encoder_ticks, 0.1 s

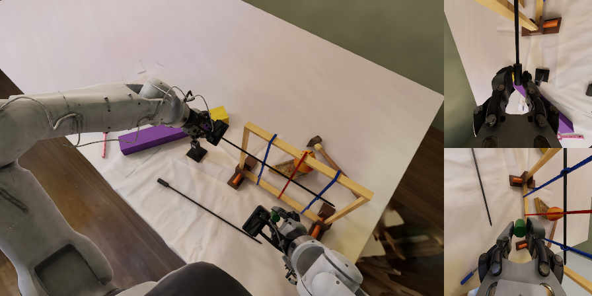R joints 36 -51 -24 -119 -15 -8 34, 407 23 189, 37 62 -69, 88 0 47, 24. L joints -81 -47 92 -103 32 -29 6, 486 336 217, 51 -29 -81, -86 -7 -51, 15. Camera 177 17 868, 38 33 -86, 66 -75 0
2458,1470,1771,696,1872,1962,2429,24,1122,1510,3090,872,2417,1713,2121,15

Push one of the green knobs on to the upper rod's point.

2424,1594,1810,718,1984,1873,2407,0,1141,1479,3050,847,2366,1736,2084,0
